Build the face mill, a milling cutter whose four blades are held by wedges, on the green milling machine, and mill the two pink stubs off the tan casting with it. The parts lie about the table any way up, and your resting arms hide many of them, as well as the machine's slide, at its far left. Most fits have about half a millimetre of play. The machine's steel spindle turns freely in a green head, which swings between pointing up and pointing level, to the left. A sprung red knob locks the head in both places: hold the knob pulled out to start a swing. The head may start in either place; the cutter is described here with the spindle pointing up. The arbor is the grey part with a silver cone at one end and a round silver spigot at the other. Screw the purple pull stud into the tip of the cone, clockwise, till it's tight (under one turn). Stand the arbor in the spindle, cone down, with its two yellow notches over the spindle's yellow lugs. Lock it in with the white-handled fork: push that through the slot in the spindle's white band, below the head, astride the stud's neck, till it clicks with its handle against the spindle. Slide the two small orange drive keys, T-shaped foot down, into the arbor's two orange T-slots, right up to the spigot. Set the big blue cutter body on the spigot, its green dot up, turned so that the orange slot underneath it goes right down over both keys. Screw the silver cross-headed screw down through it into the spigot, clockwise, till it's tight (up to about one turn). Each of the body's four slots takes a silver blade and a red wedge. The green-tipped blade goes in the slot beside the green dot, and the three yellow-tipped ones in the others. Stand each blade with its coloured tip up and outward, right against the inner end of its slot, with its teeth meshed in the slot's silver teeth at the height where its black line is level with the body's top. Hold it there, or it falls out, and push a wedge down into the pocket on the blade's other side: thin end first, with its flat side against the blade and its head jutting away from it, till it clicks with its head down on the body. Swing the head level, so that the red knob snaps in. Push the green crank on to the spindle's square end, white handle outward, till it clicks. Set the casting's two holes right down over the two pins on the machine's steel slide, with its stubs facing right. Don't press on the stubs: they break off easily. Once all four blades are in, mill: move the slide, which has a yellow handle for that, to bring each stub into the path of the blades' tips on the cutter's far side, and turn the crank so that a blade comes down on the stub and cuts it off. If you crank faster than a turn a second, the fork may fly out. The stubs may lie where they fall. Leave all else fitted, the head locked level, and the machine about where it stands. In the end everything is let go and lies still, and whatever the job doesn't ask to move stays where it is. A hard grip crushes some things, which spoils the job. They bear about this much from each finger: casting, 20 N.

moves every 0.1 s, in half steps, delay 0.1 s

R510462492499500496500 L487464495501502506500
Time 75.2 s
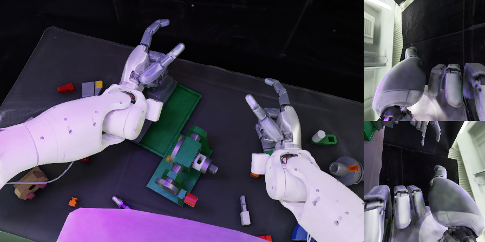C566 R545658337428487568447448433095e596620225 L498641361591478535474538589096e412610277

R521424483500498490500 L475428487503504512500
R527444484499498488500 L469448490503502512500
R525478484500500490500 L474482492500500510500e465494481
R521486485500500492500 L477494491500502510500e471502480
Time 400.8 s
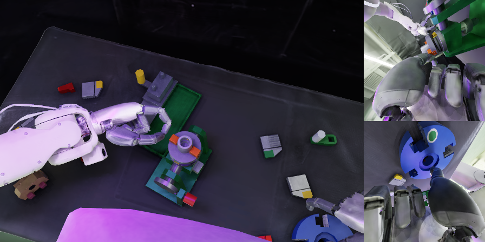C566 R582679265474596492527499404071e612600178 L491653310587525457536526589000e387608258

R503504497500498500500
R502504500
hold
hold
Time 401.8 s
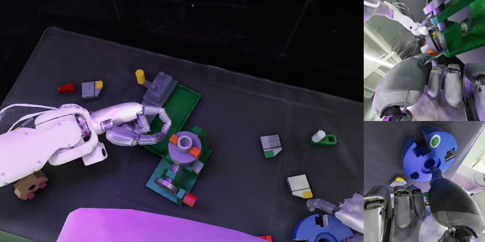C566 R584680265476597492529499404071e611601179 L491653310587525457536526589000e387608258

R500510500
R500508502
R500506500e504492507
R498506500e504488509
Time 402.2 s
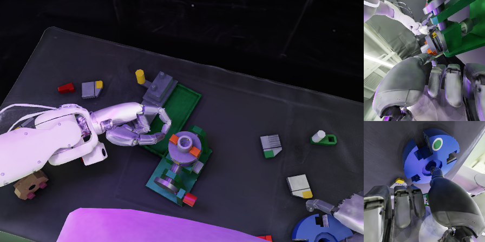C566 R584683264476597491529499404071e611603179 L491653310587525457536526589000e387608258

R501504504
R498506502
R498506500
R498506500
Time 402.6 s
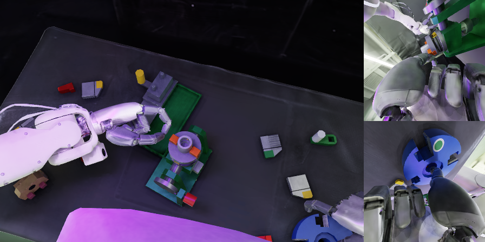C566 R584684264476597491529499404071e611602180 L491653310587525457536526589000e387608258

R498508500
R498508500
R500504500
R500504500e503490505
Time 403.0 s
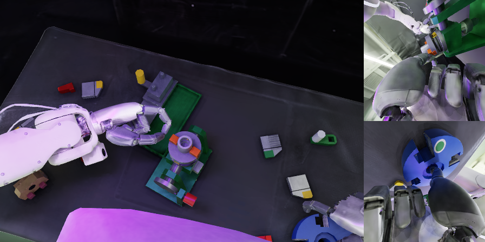C566 R583686264476597491529499404071e611603180 L491653310587525457536526589000e387608258

R498506500e504492507
R501504504
R500504500
R498502500502500500460
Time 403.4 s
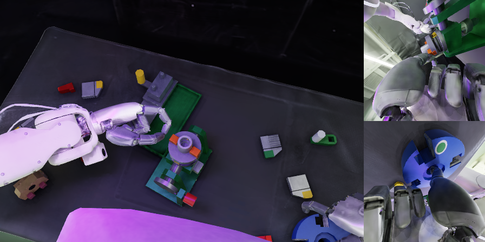C566 R583687264476597491529499404071e611603181 L491653310587525457536526589000e387608258

R500500500502500500460
R500500500500500500460
R500500500500500500460
R500500500500500500460
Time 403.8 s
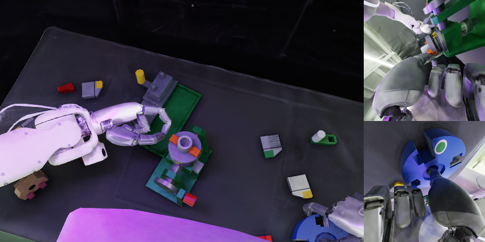C566 R583687264476597492529499404051e611602181 L491653310587525457536526589000e387608258

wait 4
R497488503 L497494505502498498500
R493478504 L494490508503494495500
R493472506 L492488510505494495500
R495472505 L492488508505494495500
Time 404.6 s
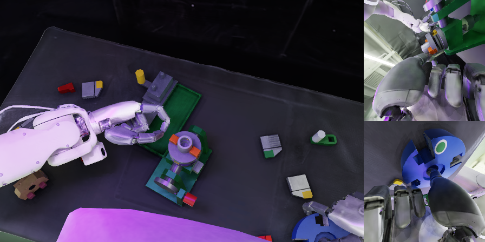C566 R582684264476597492529499404051e612601181 L491652311588524460535524591000e387608258

R495472507 L492488508505494495500
R493474506500498500490 L492488510505496495500
R493474506 L494486510505494495500
R495478503 L494490508505494495500
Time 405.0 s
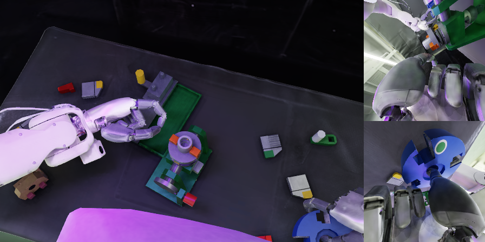C566 R580678266476597491530499405051e612598181 L489649313591522464532519593000e386607257

R491480506 L494492508505496495500
R484482512 L494490508505496495500
R482482512500498500490 L494488508505494495500
R482480512 L492488508505494495500
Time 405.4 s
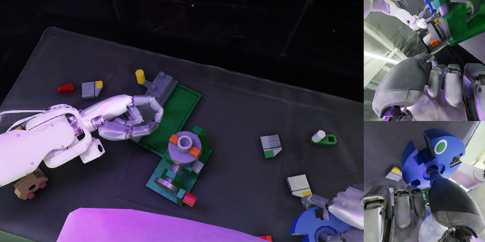C566 R578674267476597491530499405051e613597181 L488647315593520469529514595000e385607256

R480480513 L492488508505496495500
R480482513 L494488510505496495500
R482482512500498500490 L492488510505494495500e497510488
R484482512e502498510 L492488508505494495500e497510488
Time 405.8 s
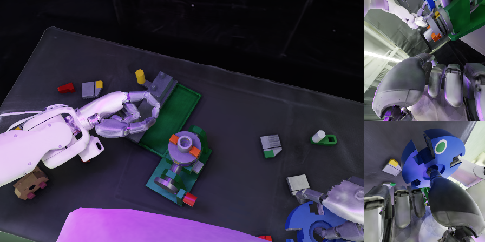C566 R574670269477597491531498405051e612599182 L486644317595518473526510596000e385607256

R482482510e502496510 L493492506503496495500
R483480514502498500490 L494488508505496495500
R480484513 L494490510505494495500
R478484513 L494488510505494495500
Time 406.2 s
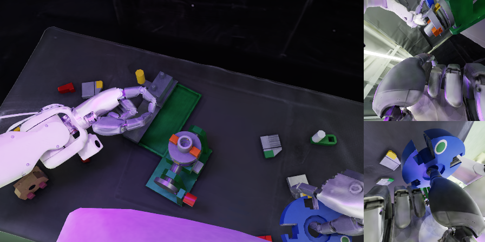C566 R570667272477597491533499406051e612600183 L485642318596515477523505597000e384608254

R480482513 L494488508505494495500
R480482513500498500490 L492488508505494495500
R480484513 L492488508505496495500
R480484513 L494488508505496495500e500514490
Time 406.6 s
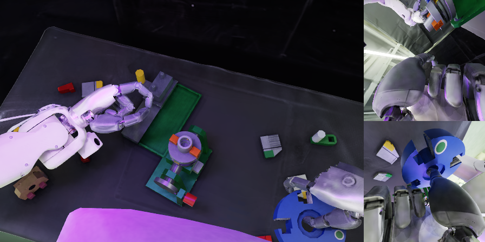C566 R566664274477597490534498406051e612602185 L483640320597512481519501598000e384609253

R480484513502498500490 L494490508505494495500e499516488
R480484513 L493494506503494495500
R480482513e502502516 L494488508505496495500
R480482513500498502490e502500518 L494488508505496495500
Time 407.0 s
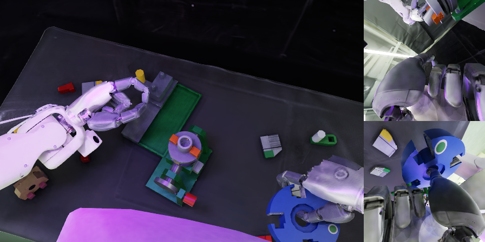C566 R561660277477597490535499406051e612605188 L482638322599509486515497599000e384610252

R480482513 L494488510505494495500
R478484513 L494488510505494495500
R480484513500498500490 L494488508505496495500e502514489
R480484513 L494490508505496495500e501518487
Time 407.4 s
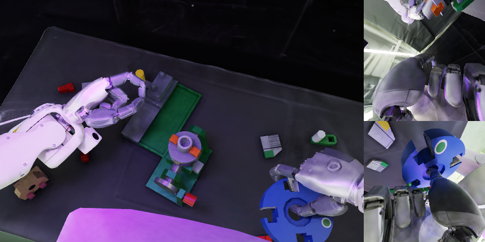C566 R558657279476597490535499406051e611606191 L481636323599507489511493599000e384611252

R480484513 L497498503
R480484513500498500490
R478484513
R478484511e500498520
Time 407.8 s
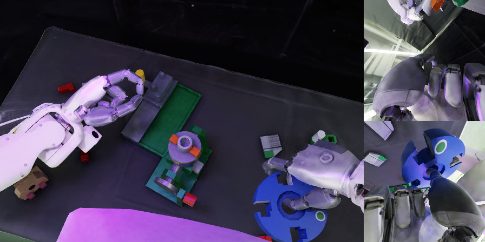C566 R553654282477597490537499407051e610609195 L480635324600505491509491599000e384613250

R480484513500498500490e500494520
R481484515 Le502514489
R478484513 Le503516487
R480484511500498502490 L502504498
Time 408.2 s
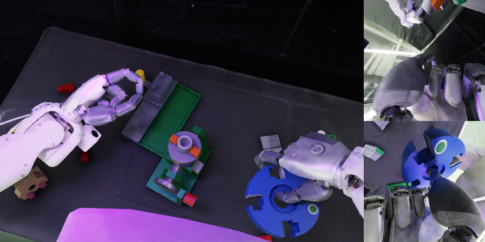C566 R549651285477597489538499407051e610610200 L480634324600504491509491599000e385614249

R478486511
R476488513500498500490
R478488513
R478486513502498500490e497496523
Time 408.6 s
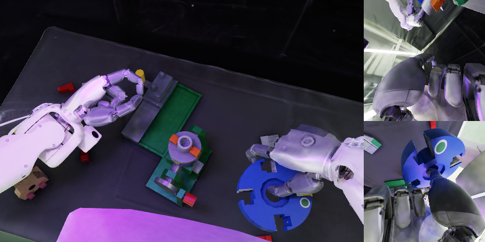C566 R544648287477597489539499408051e608612204 L480634324600504491509491599000e385615249

R478486513e497492525 Le504516489
R479486515500498500490 Le503518487
R478488513
R478488513
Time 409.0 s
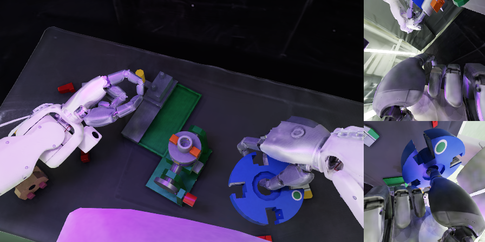C566 R539645290477597489540499408051e607612209 L480635324599504491509491599000e385617247

R476488513500498500490
R476490513e495492526
R476490513500498502490e497488523
R479488515 Le504516489
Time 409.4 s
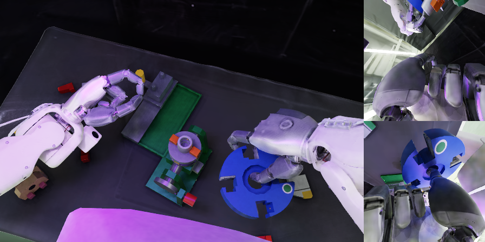C566 R535643293477597488541499409051e605612214 L480634324600504491509491599000e385617247

R476490513502498500490 Le506516488
R476490513
R476490513500498500490
R478490513
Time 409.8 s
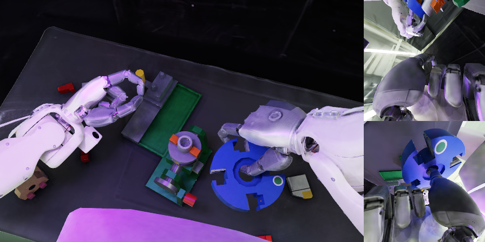C566 R530641296477597489542499409051e603612219 L480635324599504491509491599000e386619246

R478492513500498500490e495484524
R476492513e495480526
R477490515500498500490 Le506516488
R476490513 Le506518488
